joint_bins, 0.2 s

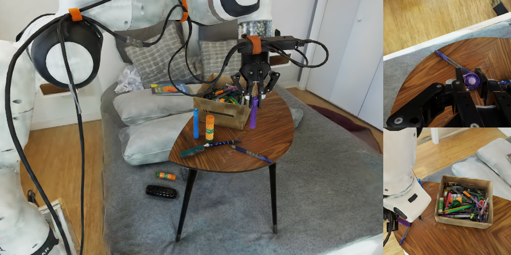R joints -3 27 -2 -68 -16 88 -56, 653 -128 191, -15 -30 -94, -80 59 -6, 18. Camera 146 -535 557, 46 67 -58, 81 -58 -2

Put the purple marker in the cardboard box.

128 121 131 123 138 135 142 1
